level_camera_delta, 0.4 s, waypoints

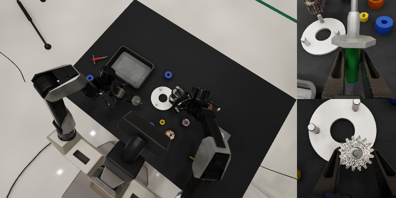R 132 782 179, -46 76 47, 71 0 70, 43. L -72 750 165, 86 36 -35, -43 16 -89, 18. Camera 855, 0 98 22, 100 0 0

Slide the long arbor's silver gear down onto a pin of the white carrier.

R505514500498501499457 L500500500500500500482
